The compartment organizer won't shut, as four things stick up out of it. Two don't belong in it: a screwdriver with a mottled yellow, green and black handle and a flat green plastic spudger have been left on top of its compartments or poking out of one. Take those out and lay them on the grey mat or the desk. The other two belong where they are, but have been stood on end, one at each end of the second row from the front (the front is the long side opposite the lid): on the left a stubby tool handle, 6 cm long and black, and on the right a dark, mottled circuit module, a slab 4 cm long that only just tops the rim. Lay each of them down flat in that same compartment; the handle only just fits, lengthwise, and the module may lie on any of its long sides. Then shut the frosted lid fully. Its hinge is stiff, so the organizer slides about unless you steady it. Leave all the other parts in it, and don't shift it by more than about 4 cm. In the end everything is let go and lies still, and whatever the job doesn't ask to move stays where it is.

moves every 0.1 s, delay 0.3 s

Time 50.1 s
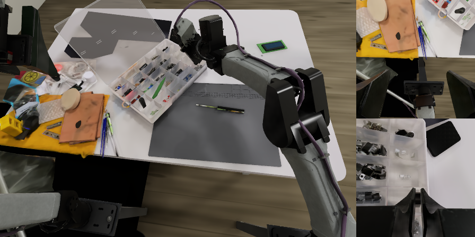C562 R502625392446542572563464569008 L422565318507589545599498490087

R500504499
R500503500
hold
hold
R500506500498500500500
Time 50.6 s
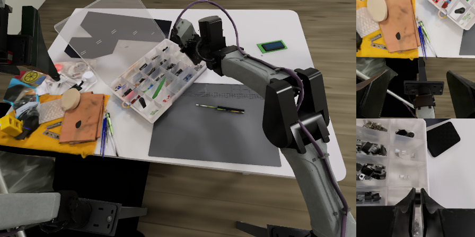C562 R502626392446542572563463569008 L422565318507589545599498490087

R500510499
R500511499
R500511499
R500511499
R500510499
R500511499
R500510499
R500510499
R500510499
R500509499
R500510499
R500509499
R501509499
R500508499
R500506500
R500503500
hold
R500497501
R500497501
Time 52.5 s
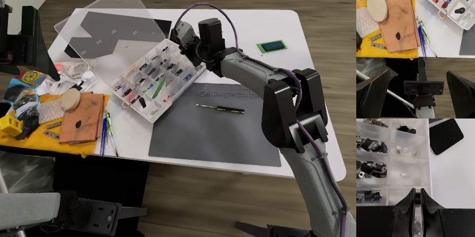C562 R502628392446544572563464569008 L422565318507589545599498490087

R501497501
R501497501
R500497501
R500497501
R501497501
R500497501
R500497500
R500497500
R500497500
R500497500
R500497500
R500497500500500500514
R500497500500500500509
R500497500500500500506
R500497500
R500497501
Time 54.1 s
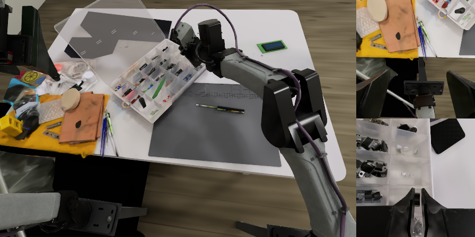C562 R502629392446544572563464569018 L422565318507589545599498490087

R500498500
R500497500
R500495500
R501491500501500500500
R500489500
R499487499502500501500
R498482498503500501506
R498477498503500501506
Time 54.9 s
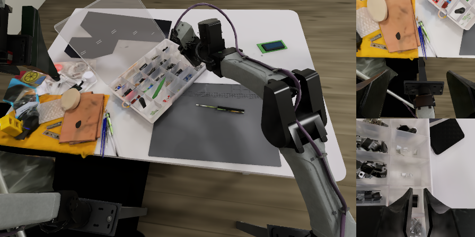C562 R502628392446544572563464569017 L422565318507589545599498490087

R497469497505500502512
R496462497506500502509
R495462497505500502505
R495465498505499502500
R496472498504500502500
R497476498504500502500
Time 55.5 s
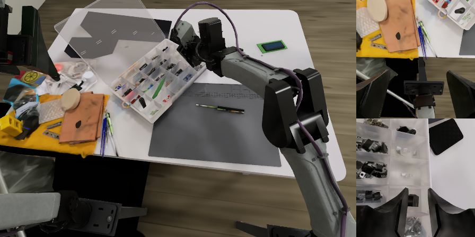C562 R502625392446542572563464569030 L422565318507589545599498490087

R497477498504500502500
R497477498504500501500
R497477498504500501500
R498479498504500501500
R499485499
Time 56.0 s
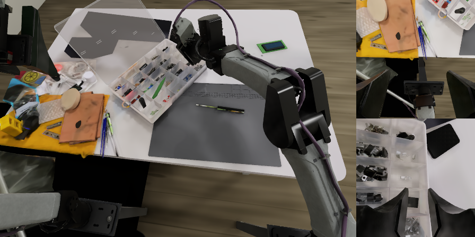C562 R502624392445542572563464569030 L422565318507589545599498490087

R500495501
R501504501
R502508500
R501508500
R501507500
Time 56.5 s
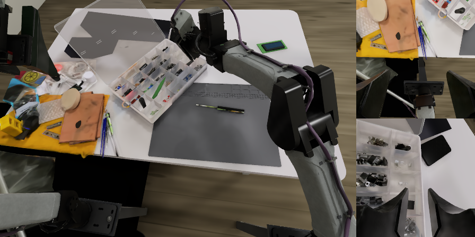C562 R501616392444538574563462567030 L422565318507589545599498490087

R500505501
R500504501
R500504501
R500504501
R500504501
R500504501
R500504501
R500504500
R500504500
R500504500
R500503500
R500503501
R500503500
R501481496501498504500 L508497510507502499500
R502460491503496508500 L516495519513503498500
R512452477500496510500 L529503530517507496491
R521442463498495513500 L539508537520510495491
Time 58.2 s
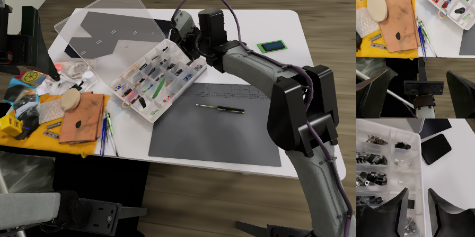C562 R501617391445538574564462567030 L422565318507589545599498490087

R530439447496496515508 L549519544521512493485
R535443439496497516508 L556527550521513492491
R531462428493497515518 L560530553522514491486
R524480422491496514514 L561527555523515490491
R519495419488495513522 L562524555525515489485
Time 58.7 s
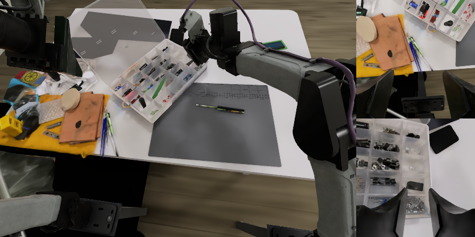C562 R509610376441540570565473571038 L435577327516583553597497476070

R519502419488496512514 L563524556525515489490
R519502431489497510516 L564528554524515489485
R517501440490498508508 L564529552523516490491
R511497461494499507508 L561525548523516490486
R508497473496499506500 L559520545523516489491
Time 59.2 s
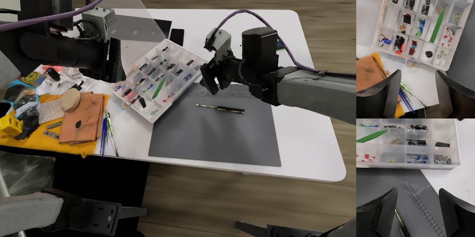C562 R520614344436546561566493575067 L457596341532572562590497457049

R505494485498499505500 L547514536522514491491
R504492489499499504500 L537511528519512492500
R502489492500499504500 L524500520516509494500
R502488492500499504500 L515493515514506495500
R502488492500499504500 L511490510511505496500
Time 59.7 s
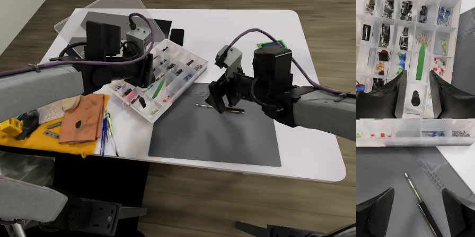C562 R523617336435549558566499575075 L473613352547560565582497443033

R502488492500498504500 L509491507508504497500
R502490493500499503500 L508493505506504498500
R501494495 L507494504506504498500
R500500496 L507495503505504499500
R500503498 L507495503505504499500
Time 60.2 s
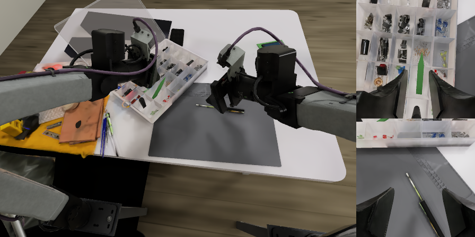C562 R523614335433546559566500575075 L475613354550553569581500442033

R500503498 L506496503504503499500
R500503499 L505498502502502499500
R501503499 L503500500
R501502499 L502502499
R500502500 L501503499
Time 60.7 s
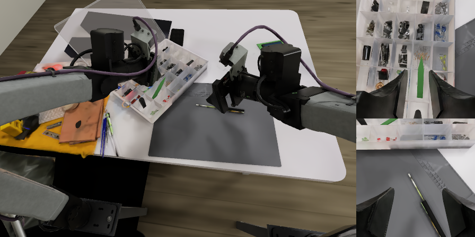C562 R523613334432546558566502575075 L476611356552549570580501439033

L500503499
L499502500
hold
hold
hold
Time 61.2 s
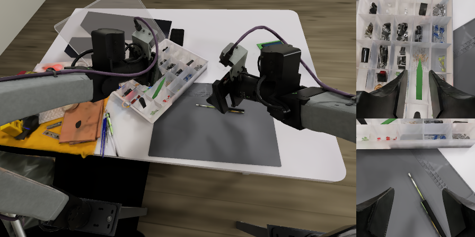C562 R523613334433546558566502575075 L477611355553549569579501439033

L503511504499501500500
L507520509498502500500
L509527510496502501500
L509524511497502501500
L510509513500501500500
L511498516502501499500
L510493516503501499494
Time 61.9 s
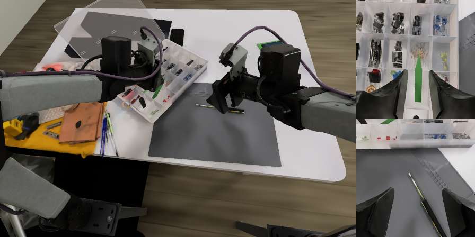C562 R523614334433546558566502575075 L478624355552557564578498438033

L508494514503501499494
L507498511502501499493
L505501508
L504498506
L504496504
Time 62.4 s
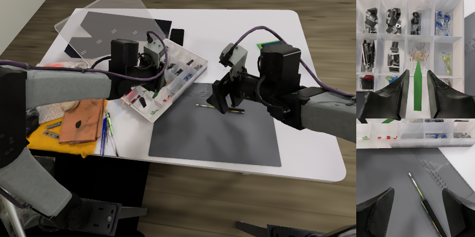C562 R523614334433546558566502575075 L480626358553557563578498437026

L503495504
L503495504
L503495504500500500494
L503495504500500500494
L502495504500500500488
L501496503500500500489
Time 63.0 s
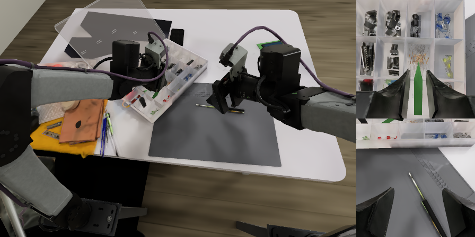C562 R523614334433546558566502575075 L481627359553556564577498437022

L500499500499500501491
L499501499498500501494
L499502498499500501495
L499501499499500501495
L498493497499500501504
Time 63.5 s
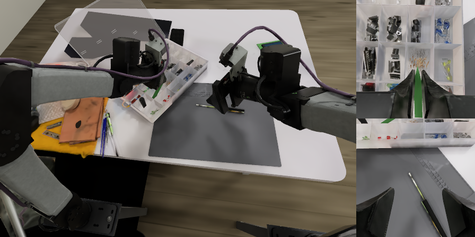C562 R523614334433546558566502575075 L481625360553555564577498437010

L498484496
L497474494
L496465493
L496455493
L496448495
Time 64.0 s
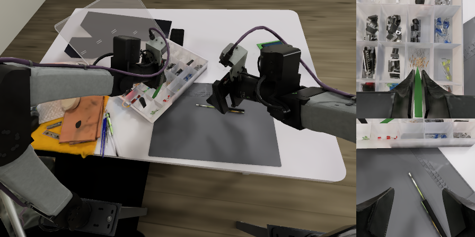C562 R523614334433546558566502575075 L481625360553557563577498436010

L496457497
L497469497
L496481496
L496485497
L497483499504499498500
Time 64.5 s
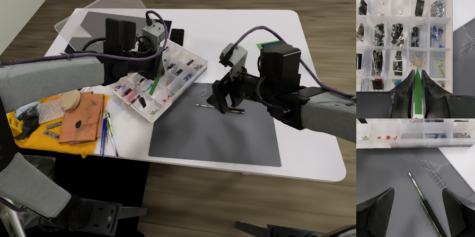C562 R523614334433546558566502575075 L481613360553558562577498436010

L498481501505499498500
L498480501505499498500
L498480501505500498500
L498482501504500498500
L498489501503500499500
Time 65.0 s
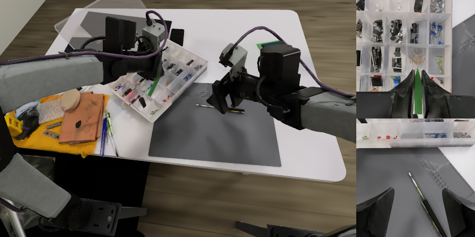C562 R523614334433546558566502575075 L481614359552560561577497436010

L499497500
hold
L500502500
L500502500
L500502500
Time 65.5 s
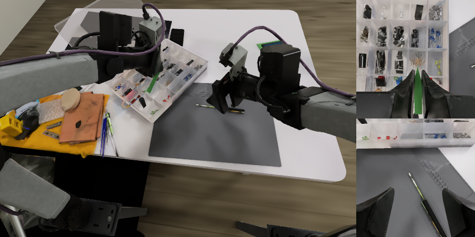C562 R523614334433546558566502575075 L481609359553556563577499436010

L500502500
L500502500
L501502500
L501502500
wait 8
L495503492495496503500
L490504483490492507500
L488503471482487512500
L489499461477484516500
L496488450476483517500
L497486439475482518500
L502493436479483515500
L506497439484484511500
L500526443488487510500
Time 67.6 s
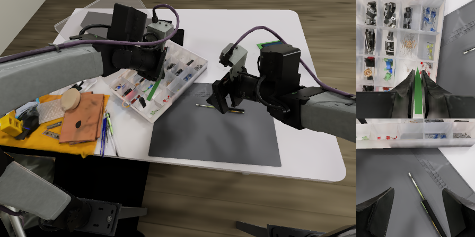C562 R523614334433546558566502575075 L484609347539575553583496444010

L494551448489489510500
L484569453489490511500
L484568464492492509500
L491549484497493506500
L495538497500494504500
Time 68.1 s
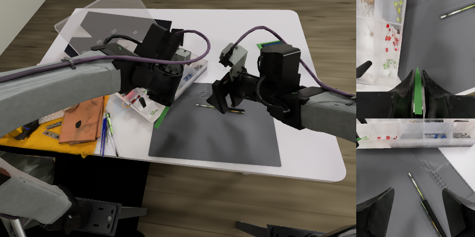C562 R523614334433546558566502575075 L488622322526589537586496450010

L498523505502494503500
L497515505502495503500
L495509503502495503500
L493508501501496504500
L491509498499496505500
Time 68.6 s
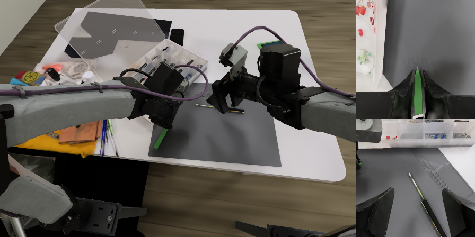C562 R523614334433546558566502575075 L487635318523591535588496452010

L491508498499496505500
L491508498499496505500
L491508498499496505500
L491508498499496505500
L492508498499496505500
L493506497499497504500
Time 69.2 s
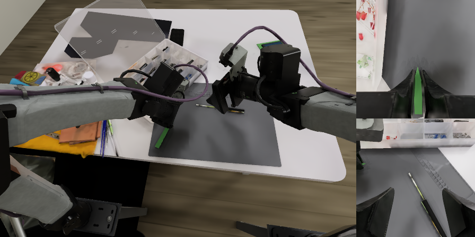C562 R523614334433546558566502575075 L487635319524590537588496453010

L495504497499499503500
L497502497
L498501497
L498501497
L498501497
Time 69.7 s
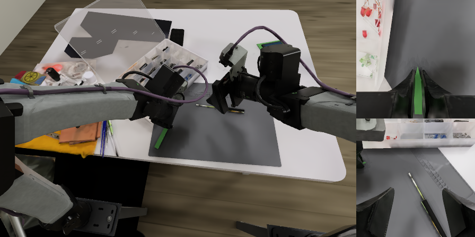C562 R523614334433546558566502575075 L486637319520590538590499456010

L498501497
L499501498
hold
hold
hold
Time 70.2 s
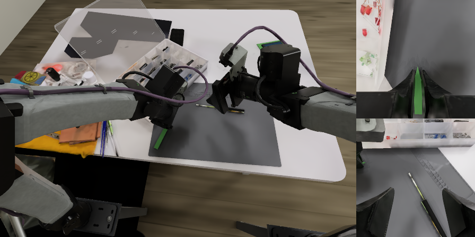C562 R523614334433546558566502575075 L485637318519591537590499456010

hold
L500500500500500500523
L500500500500500500523
L500500500500500500516
hold
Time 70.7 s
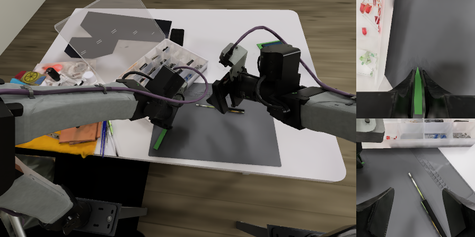C562 R523614334433546558566502575075 L485637318519591537590499456015

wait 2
L499488499
L498477498501501500500
L497459500504503497500
L499440504508506494500
L501409521520510484500
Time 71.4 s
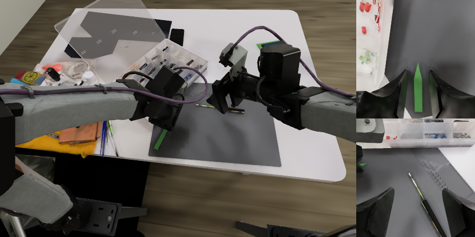C562 R523614334433546558566502575075 L484638317517592535590500456031

L504388537530513476500
L491394543538516472500
L481408544543517471500
L472448539542517475507
L471476536540517479507
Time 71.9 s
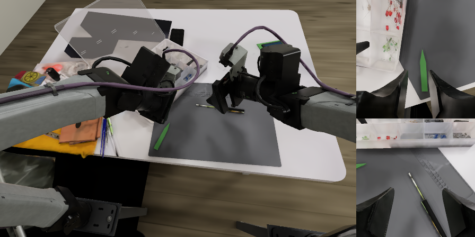C562 R523614334433546558566502575075 L480612322533580550586497448031

L475492533536515483505
L479492532535512485500
L491483527533511487500
L498482523529509489500
L505476519525508492500
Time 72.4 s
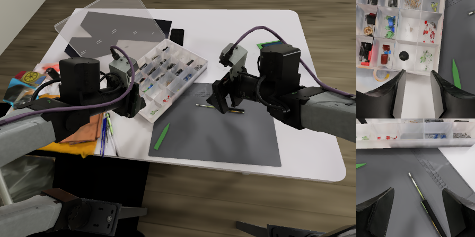C562 R523614334433546558566502575075 L461617329549557566582496442038

L506471518522506494500
L506466517520505495500
L504468515517504496500
L503474512513504497500
L502477510511503497500
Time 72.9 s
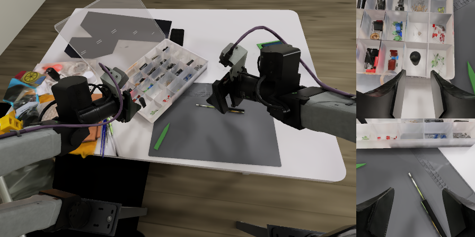C562 R523614334433546558566502575075 L459619332556543571579500439038

L502478509511503497500
L502478509511503497500
L503479508510503498500
L503484506508502498500
L502487504506501499500
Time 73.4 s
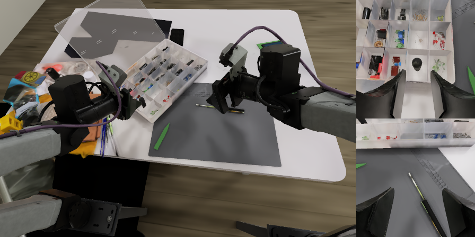C562 R523614334433546558566502575075 L459617333557539572578501438038

L501491503504500499500
L500494502
L499496501
L499498500
hold
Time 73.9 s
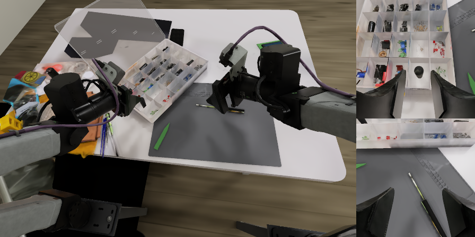C562 R523614334433546558566502575075 L460613335559533574577504436038

hold
hold
hold
hold
L501506503499500499500
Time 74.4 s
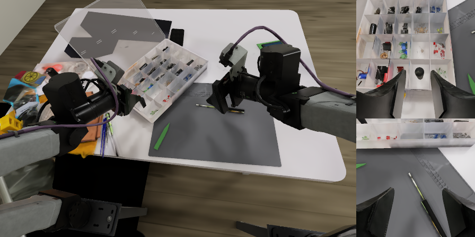C562 R523614334433546558566502575075 L460612335559532574577505436038

L503511507500501497500
L504520507497501498500
L504529506493501499500
L505526504492501499500
L507521505493501499500
L507515506495501499495
L508511508496501499495
L508507508497501499494
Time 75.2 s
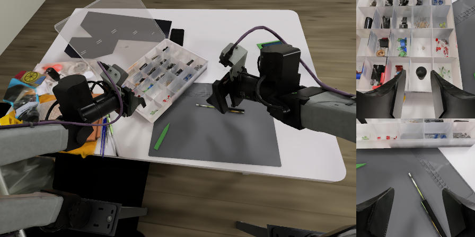C562 R523614334433546558566502575075 L460620336559536572577502436038

L508506508497501499500
L507504507
L507502505
L507501505
L507501504
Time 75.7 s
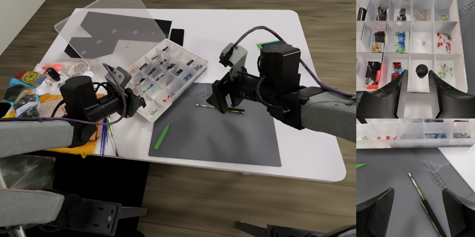C562 R523614334433546558566502575075 L460624337559539571577500436031

L507501504499501498494
L507501504499501498494
L506501503499501498488
L505500502499501499488
L503499501500501499488
L502500500500501500489
